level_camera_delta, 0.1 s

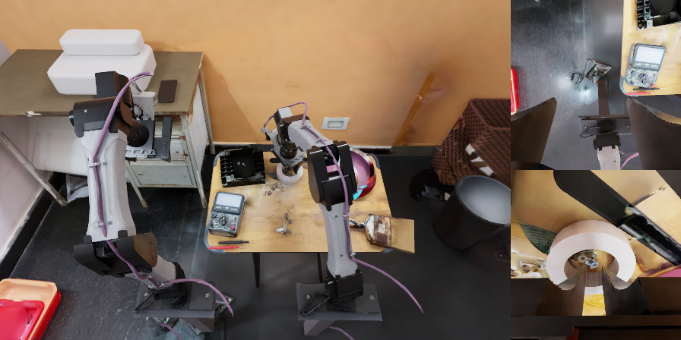R 104 883 600, -4 99 15, 83 -5 56, 20. L -284 593 457, 2 88 48, 100 1 -5, 87. Camera 905, -2 82 57, 100 3 0

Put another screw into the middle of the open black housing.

R499471501506500502499 L500500500500500500500
